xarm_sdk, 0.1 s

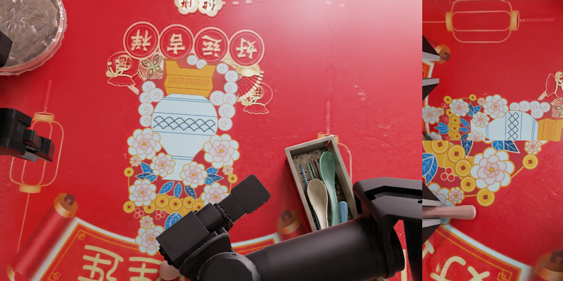R 203 41 21, 0 -1 -100, -74 -67 1, 16. L 319 302 162, 0 -25 -97, 0 -97 25, 21. Camera 151 17 851, 29 2 -96, 7 -100 0
right.set_servo_cartesian([202.9, 40.9, 21.4, 179.5, -0.2, -47.7])
right.set_gripper_position(130)
left.set_servo_cartesian([318.6, 302.0, 161.9, 165.3, 0.1, -0.1])
left.set_gripper_position(170)

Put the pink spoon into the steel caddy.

right.set_servo_cartesian([206.1, 36.9, 58.1, 179.9, -0.2, -47.6])
right.set_gripper_position(0)
left.set_servo_cartesian([318.5, 301.9, 161.8, 165.3, 0.1, -0.1])
left.set_gripper_position(176)
